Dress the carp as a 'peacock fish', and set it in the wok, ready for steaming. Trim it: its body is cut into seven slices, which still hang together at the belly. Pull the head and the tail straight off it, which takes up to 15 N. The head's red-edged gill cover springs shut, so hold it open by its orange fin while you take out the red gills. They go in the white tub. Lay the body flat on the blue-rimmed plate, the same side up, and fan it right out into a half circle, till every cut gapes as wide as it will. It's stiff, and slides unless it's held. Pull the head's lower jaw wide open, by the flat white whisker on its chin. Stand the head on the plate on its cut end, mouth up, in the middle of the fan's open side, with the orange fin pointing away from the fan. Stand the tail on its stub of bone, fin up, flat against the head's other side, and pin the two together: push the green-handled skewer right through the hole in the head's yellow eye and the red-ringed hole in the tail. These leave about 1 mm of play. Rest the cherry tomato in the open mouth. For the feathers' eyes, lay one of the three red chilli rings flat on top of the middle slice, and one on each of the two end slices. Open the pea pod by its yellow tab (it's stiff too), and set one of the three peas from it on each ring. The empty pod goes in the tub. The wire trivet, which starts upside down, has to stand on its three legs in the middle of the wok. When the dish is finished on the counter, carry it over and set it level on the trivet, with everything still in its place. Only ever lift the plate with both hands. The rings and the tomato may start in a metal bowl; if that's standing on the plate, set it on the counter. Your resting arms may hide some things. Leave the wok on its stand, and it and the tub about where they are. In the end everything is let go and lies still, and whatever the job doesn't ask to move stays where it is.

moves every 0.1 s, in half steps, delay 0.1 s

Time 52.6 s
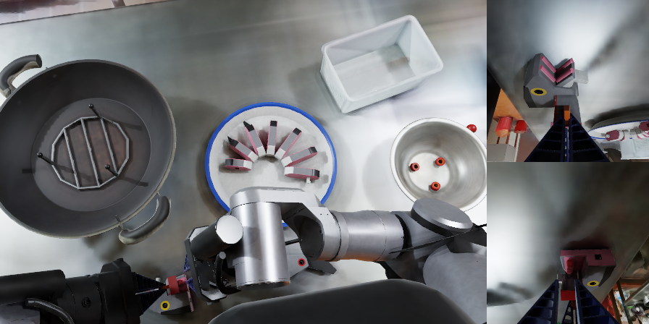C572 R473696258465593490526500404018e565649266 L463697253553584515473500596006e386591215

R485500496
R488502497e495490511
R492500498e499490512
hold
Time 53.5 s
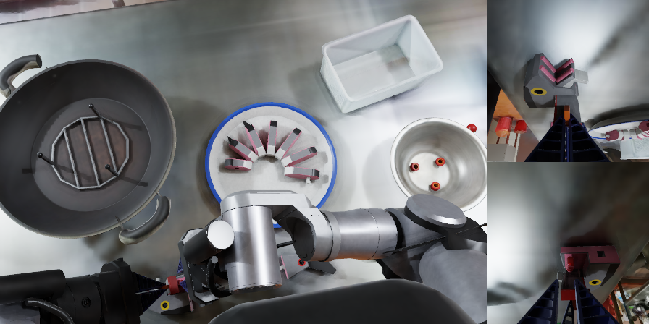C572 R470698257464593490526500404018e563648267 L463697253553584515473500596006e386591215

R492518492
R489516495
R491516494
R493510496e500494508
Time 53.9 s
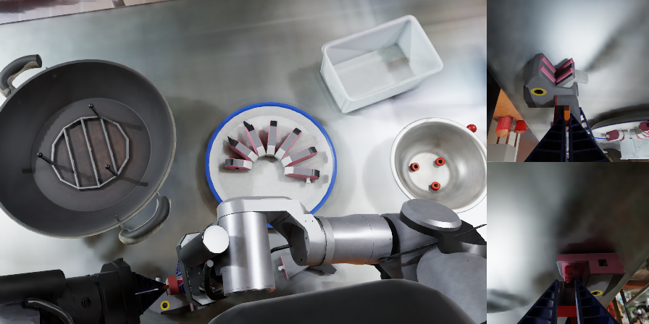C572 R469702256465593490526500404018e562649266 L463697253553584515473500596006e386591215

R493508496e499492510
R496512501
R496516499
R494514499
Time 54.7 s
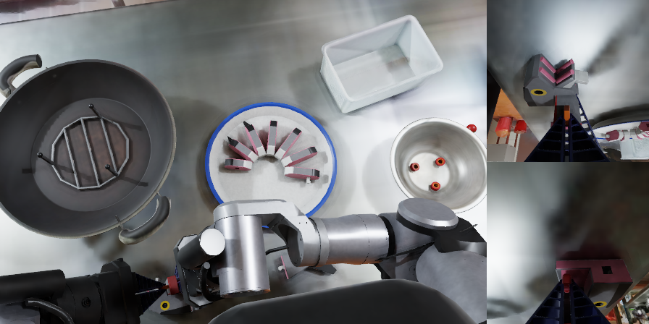C572 R467706256464593490527500404008e562649266 L463697253553584515473500596006e386591215

R499500498500500500493
hold
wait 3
R510490502
R519480505
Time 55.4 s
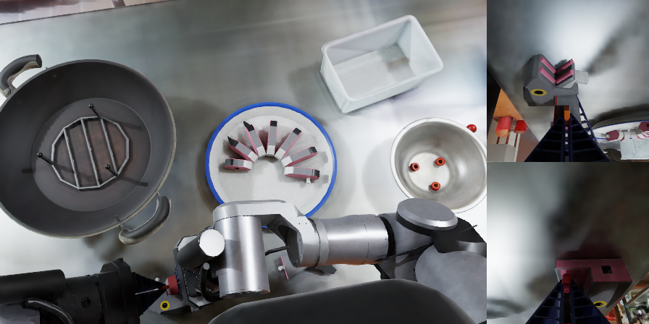C572 R467705255464593490527500404008e562649266 L463697253553584515473500596006e386591215

R527470509
R529466509
R536456513502498500493
R541448519504494499493
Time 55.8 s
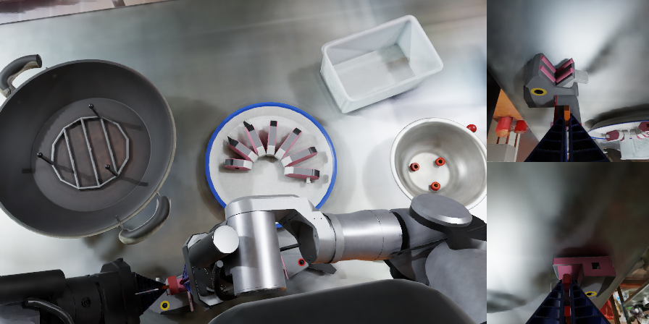C572 R473700256464593489527499404008e566647268 L463697253553584515473500596006e386591215

R548448537511482497493
R555452553516470496493
R563460586520464493493
R568468606523460491493
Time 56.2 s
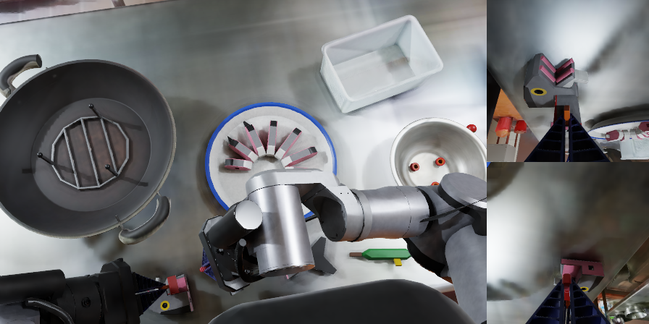C572 R484690264469595490544505410008e572639274 L463697253553584515473500596006e386591215

R570476621523460489493
R570480623523460489493
R570480623523462489493
R572482622523464489493
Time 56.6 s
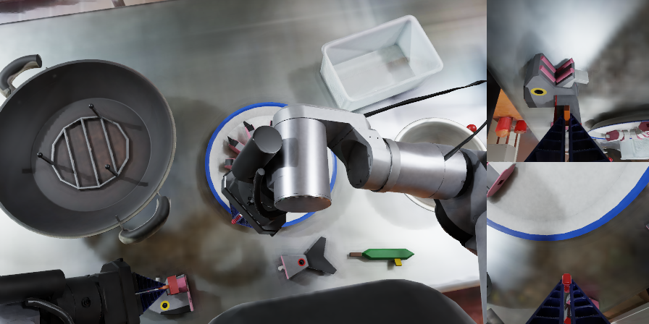C572 R500686289479598499573515434008e580626281 L463697253553584515473500596006e386591215

R573482620523462491493 L500500500500500500521
R575482620523462491493 L500500500500500500521
R577482619523464491493 L500500500500500500516
R577482617525464492493
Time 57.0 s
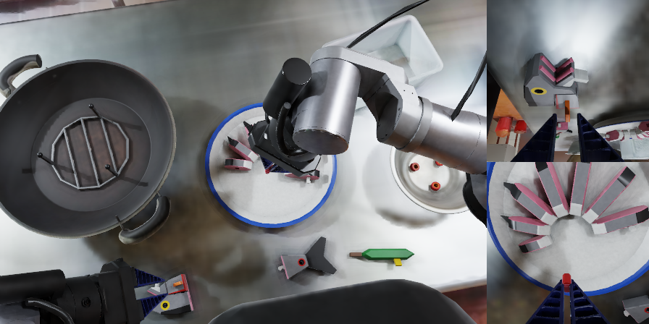C572 R515683313484598509591518462008e586617283 L463697253553584515473500596025e386590214

R580484613525466492493 L491484496
R580486613525466492493 L479468493
R583490612525466492493 L475460494
R585490611525468492493 L475458494
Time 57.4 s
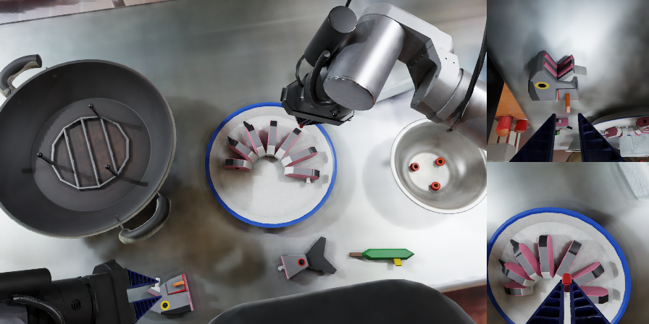C572 R529681332486597521598517488008e591612283 L460693252553584515473500596025e386587212

R590494610523470491493 L486476497
R592498608524470494493e515502491 L496494499
R593506606524472494493e513510491
R594516600524474496493
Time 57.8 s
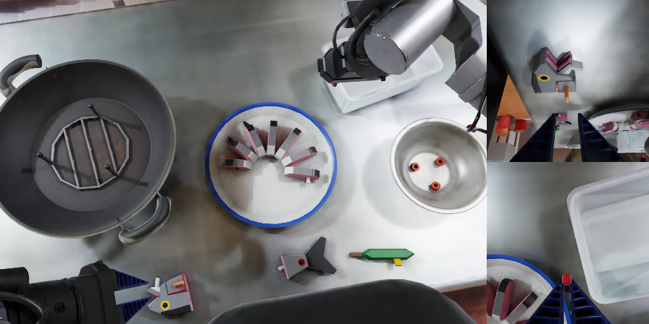C572 R549681357484592535598510520008e594611281 L457689252552584515473499596025e386583207

R582524589524476496493
R573532577521480497493
R550548554519482499493
R536560536516486500493
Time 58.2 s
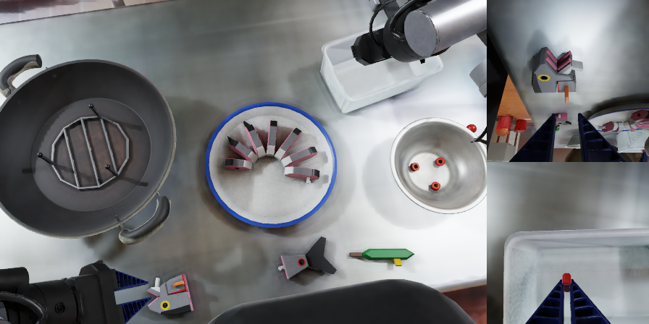C572 R562686371480587545593503536008e594614280 L457689252553584515473499596025e386583207

R515568514510492501493
R505566503
R500556500
R502548500
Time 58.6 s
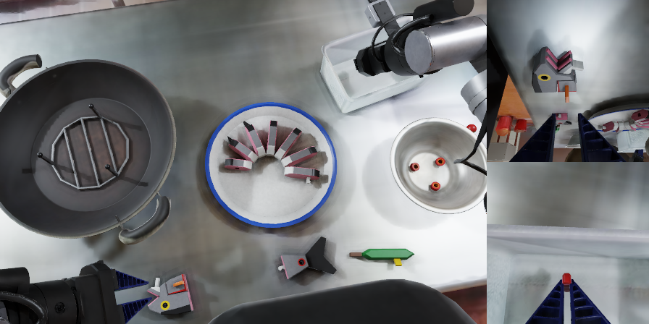C572 R565699374477584549591500542008e592621279 L457689252553584515473499596025e386583207

R501524502500500500515
R500506500500500500515
R501496502502500500512
R501496504
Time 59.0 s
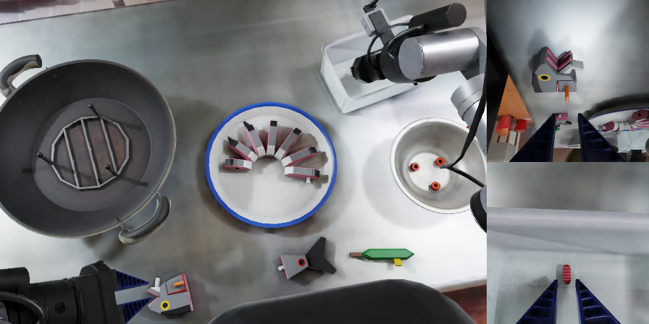C572 R564704374477584549591500542021e589623280 L457689252553584515473499596025e386583207

R505496503
R503496505
R501496504
hold
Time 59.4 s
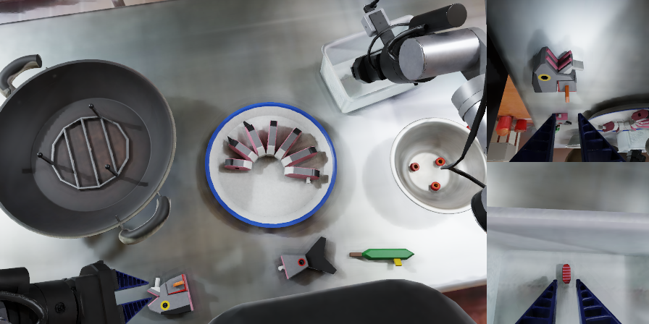C572 R565704374477584549591500542021e590623279 L457689252553584515473499596025e386583207

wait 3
R501466496
R504432493
R506420493
R500428494
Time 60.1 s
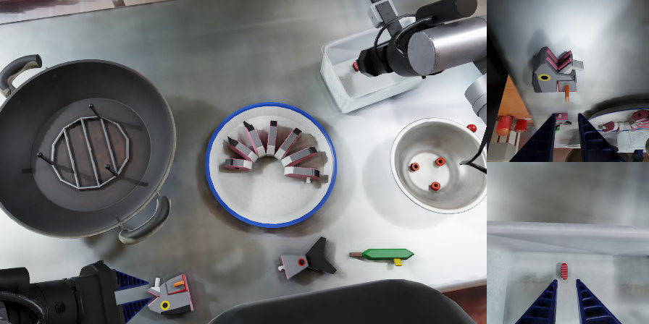C572 R566693373477584550591500541021e595618279 L457689252553584515473499596025e386583207

R502424486496500501500
R507418479491504502500
R519442459487504501500
R526472439487504503500
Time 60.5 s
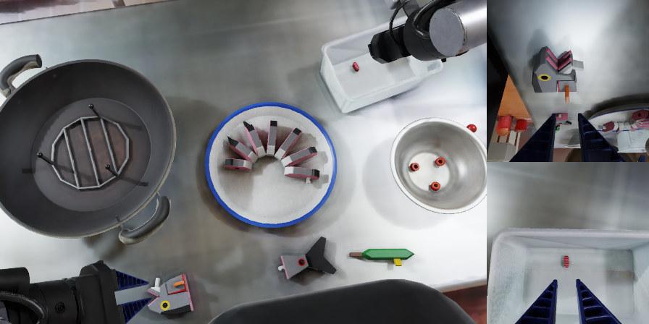C572 R567680370477586546592503540021e601612277 L457689252553584515473499596025e386583207

R540504409483508504505
R546518392479508503505
R554530380476510504505e564496434
R557534374476512506500e562494427
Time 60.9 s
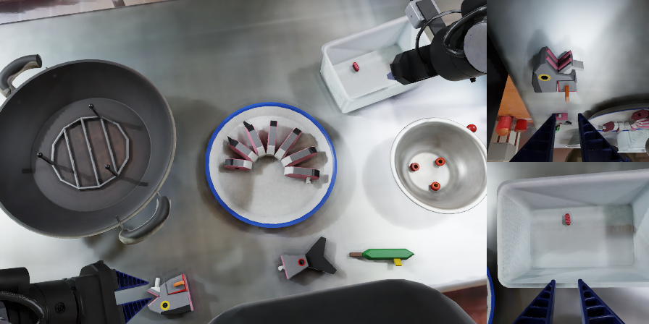C572 R576680349476591535594512532026e614607266 L457689252553584515473499596025e386583207

R560532371474514506500
R563526376474514506500
R557522391476514506500
R553520404476514504500
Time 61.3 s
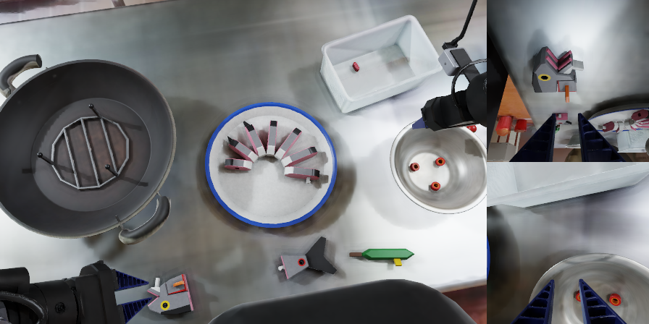C572 R587685327475594522596521521027e623604255 L457689252553584515473499596025e386583207

R534532430478514505500
R521548452481512503500
R503554472485510502500
R493550486487506501500
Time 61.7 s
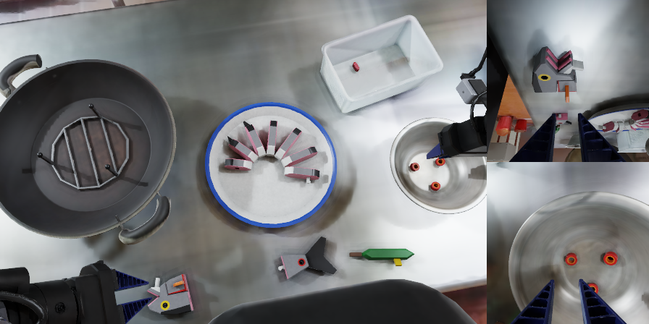C572 R593692315473596512596526509027e625602251 L457689252553584515473499596025e386583207

R493528496494504500500
R498510500
hold
hold
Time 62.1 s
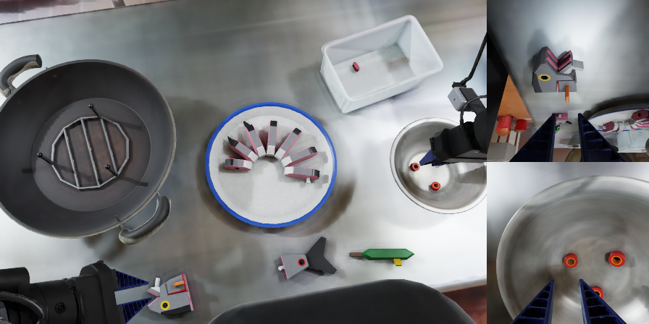C572 R592697314473596509596527506027e624607252 L457689252553584515473499596025e386583207

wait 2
R500518500495498497500
R498530501493498494500
R493524502495498497500
R498518501
R496520501
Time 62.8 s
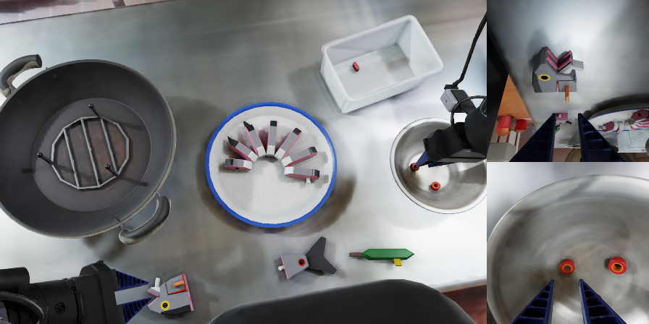C572 R592701314476597506597524506027e622610255 L457689252553584515473499596025e386583207

R494520499
R496512501
R498510501
R496512501
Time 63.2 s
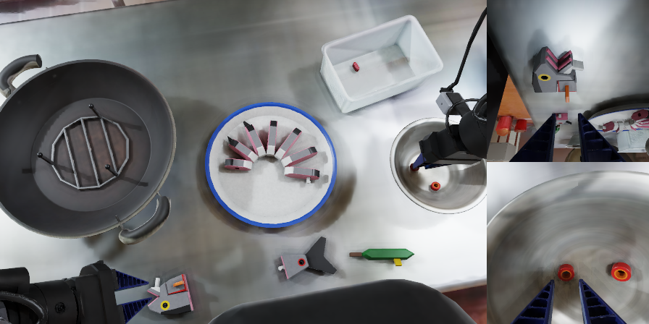C572 R591704314476597505597524506027e621612256 L457689252553584515473499596025e386583207

R494516500
R496516501
R496510501
R498504501500500498472
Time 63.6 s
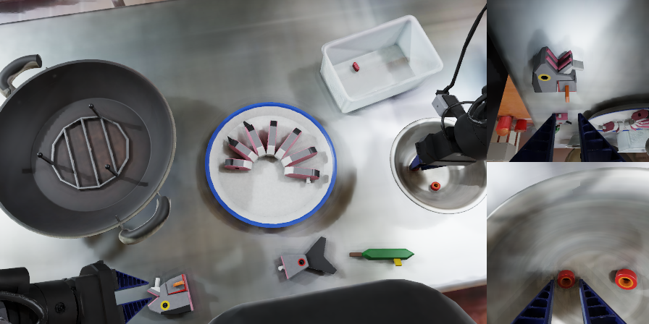C572 R590707314476597505597524506027e620614256 L457689252553584515473499596025e386583207

R498502500500500500472
R496502499500500500484
R498502500500500500484
R498500500500500500484
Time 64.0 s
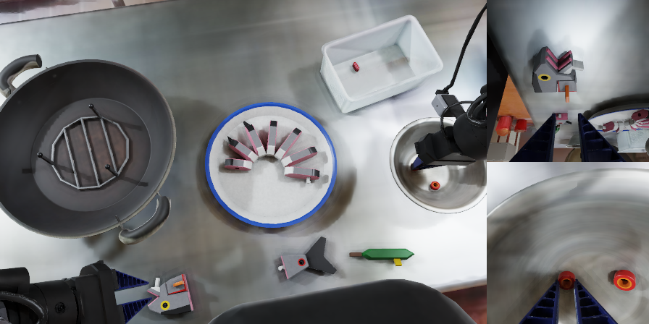C572 R590707315477597506597523505017e620614256 L457689252553584515473499596025e386583207

R497500497
R499500498
R500502498
hold
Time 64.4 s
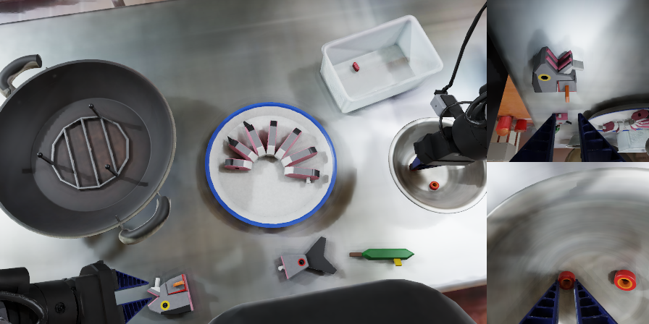C572 R590707315476597506597523506017e620613256 L457689252553584515473499596025e386583207

hold
R511470499
R519442497498498500490
R505426503499496496490
R481430503500496494490
R447442505499496496490
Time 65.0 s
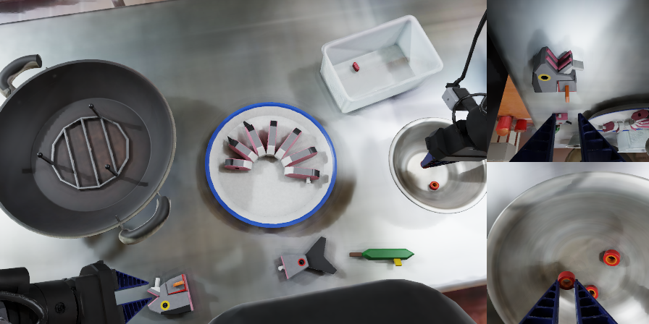C572 R591697313478597503597522506017e621609256 L457689252553584515473499596025e386583207

R430452507498496493490
R398466505498496493490
R377474504495496495490
R364482500495494495490
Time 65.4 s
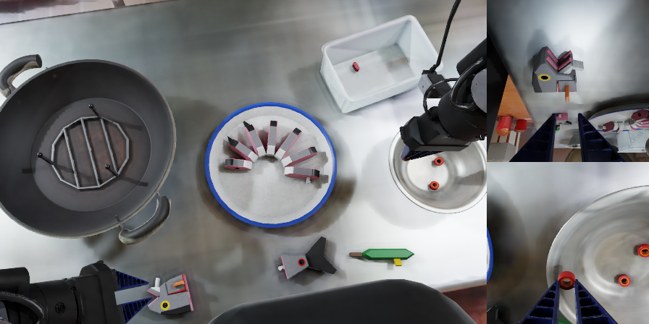C572 R576689314483599501598517505017e617608262 L457689252553584515473499596025e386583207

R363484502498496493490
R362488498498498493490
R366490499498498493490e406530563
R366492499498500493490
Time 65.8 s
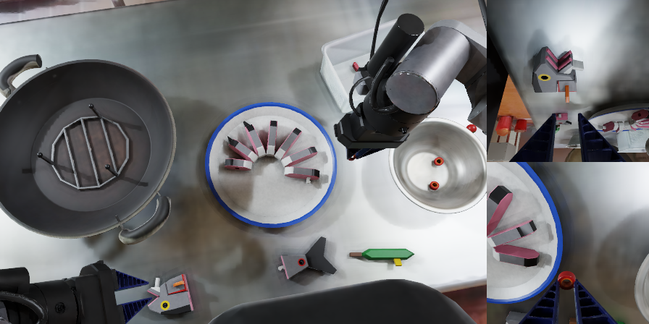C572 R548687314488599498599512505017e602614275 L457689252553584515473499596025e386583207

R366492501498502493490
R368492501498502493490
R369492504500502492490
R381494507502502492490
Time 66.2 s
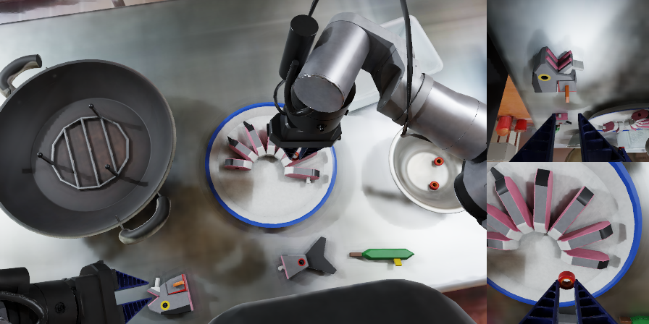C572 R520686313493600496600507503017e579617285 L457689252553584515473500596025e386583207

R389498507502504492490e384472518
R417512510504506493490e405476507
R435524512506504493490
R465536508506504493490
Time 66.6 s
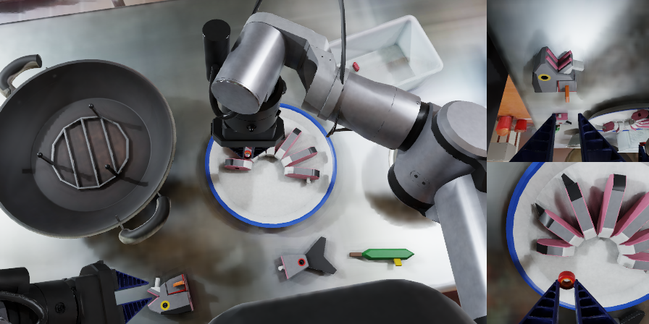C572 R500688314498600497600503501017e557615288 L457689252553584515473500596025e386583207

R479540503505504495490
R495524503
R498508500
hold
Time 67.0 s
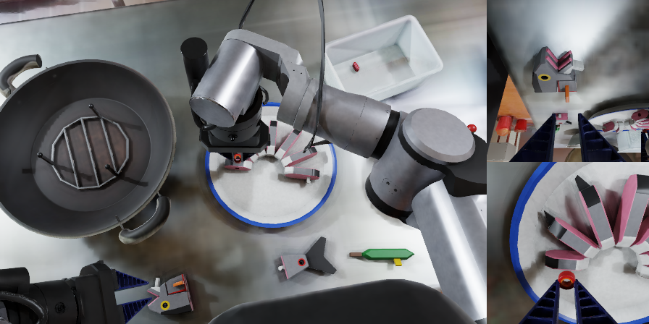C572 R496694315501600500600499499017e550616287 L457689252553584515473500596025e386583207

hold
R498498501
R498498501
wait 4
R500508500
R500518500
R500522498
R503514497
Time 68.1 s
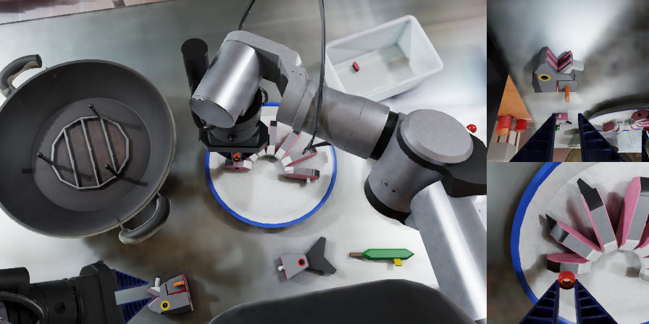C572 R496696315500600500600500498017e550617287 L457689252553584515473500596025e386583207

R502510499
R502514499
R502518499
R503518497
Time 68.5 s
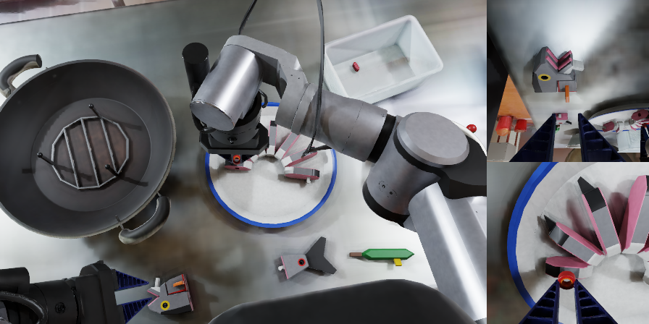C572 R496698315500600500600500498017e550618286 L457689252553584515473500596025e386583207

R502512499
R500506498500498500514
R500504498500498500514
R502502499500498500512
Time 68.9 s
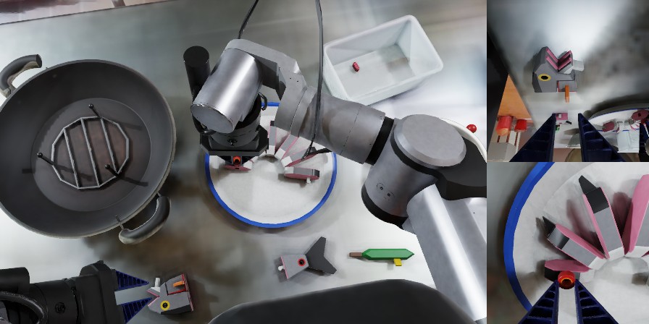C572 R496699315500600501600500499022e549619286 L457689252553584515473500596025e386583207

hold
hold
hold
hold
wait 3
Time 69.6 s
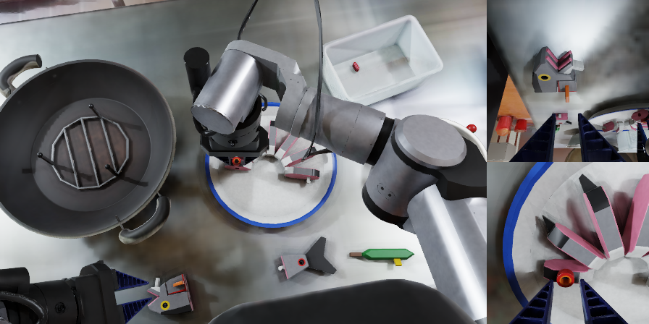C572 R496700315500600500600500499029e550618286 L457689252553584515473500596025e386583207

hold
R498470500498502500500
R496440499
R512428501494506500500
R533438498489510501500
R565462498490512499500
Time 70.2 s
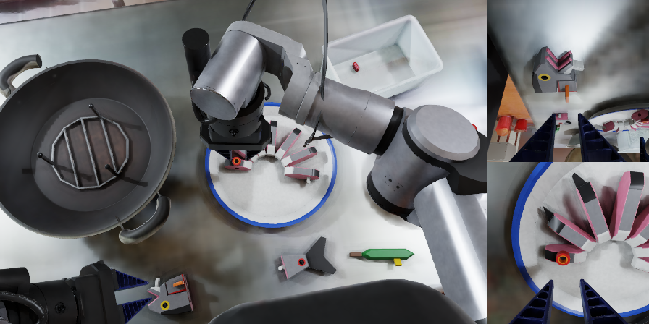C572 R498689314500600496600500497029e553615287 L457689252553584515473500596025e386583207

R580480494490510499500
R608498488490512498500
R623504486490514498500e611488495
R632510484490512498500e615484486
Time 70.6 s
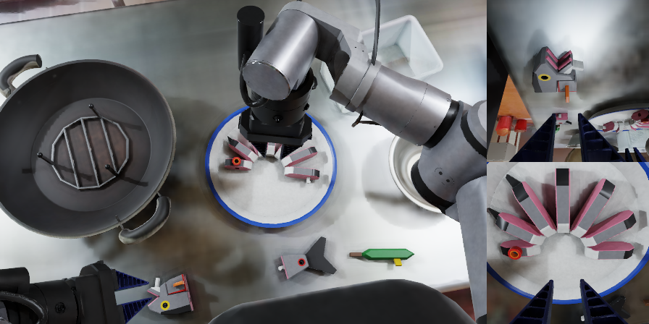C572 R517686313500599489599499488029e569614288 L457689252553584515473500596025e386583207

R635512487495510497500
R634510485495510497500
R632506486495510497500
R631504490497510497500
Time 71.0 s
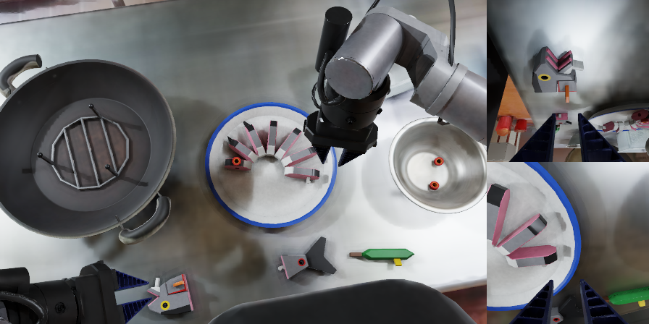C572 R545688310502599485598495481029e591611283 L457689252553584515473500596025e386583207

R632502491497510497500
R634500493495512497500
R633500497495512497500
R628504500495512495500
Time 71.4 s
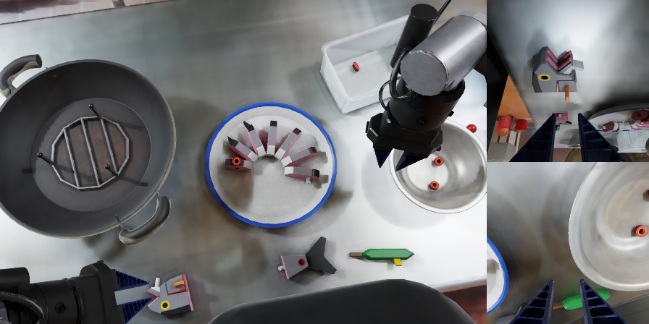C572 R572688309503598481596492475029e606607275 L457689252553584515473500596025e386583207

R620508500493512494500
R592522495493512496500
R575532490491512496500
R544540489492508498500
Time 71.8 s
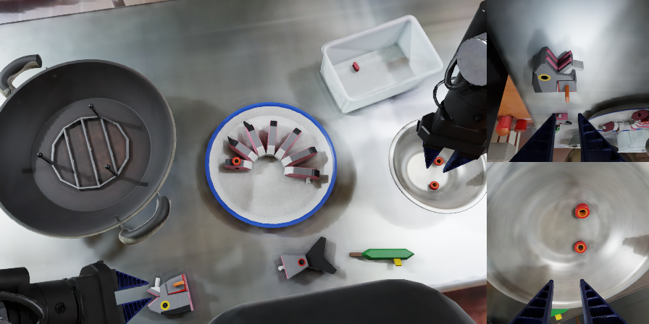C572 R595691308505597477594488468029e611606270 L457689252553584515473500596025e386583207

R521542489494506499500
R506528493
R500510498
Re497492505
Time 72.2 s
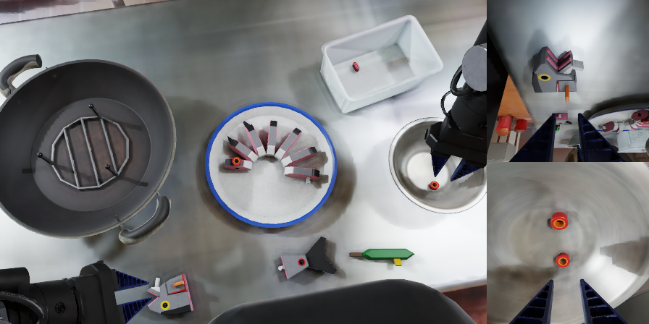C572 R600697306505596473593485465029e610609271 L457689252553584515473500596025e386583207

R496500501
hold
hold
hold
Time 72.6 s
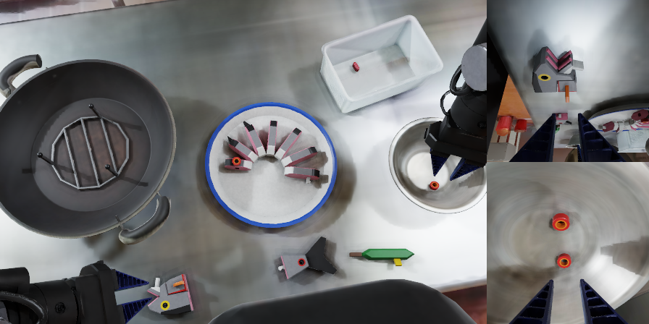C572 R599697307505596473593486466029e610608271 L457689252553584515473500596025e386583207

hold
hold
hold
hold
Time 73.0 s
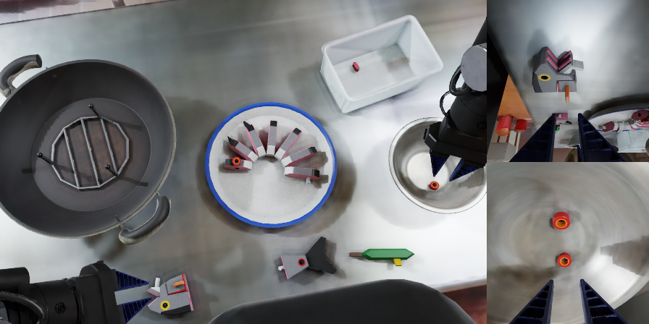C572 R599697306505596473593486466029e609608271 L457689252553584515473500596025e386583207

R499516498496502499500
R497530495494502499500
R495526495
R500520494
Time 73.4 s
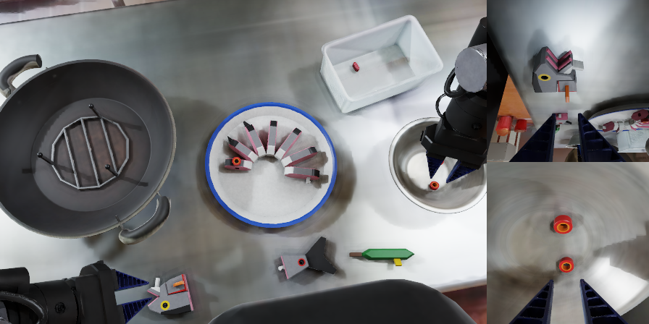C572 R599700306505596471592484465029e608610272 L457689252553584515473500596025e386583207

R501522494
R500522492496500501500
R499512496
R500510494
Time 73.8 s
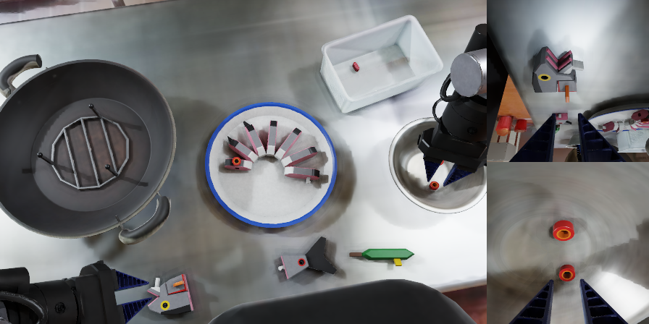C572 R599704305505595470592484465029e607612273 L457689252553584515473500596025e386583207

R500512494
R500518494
R500518494
R499512496
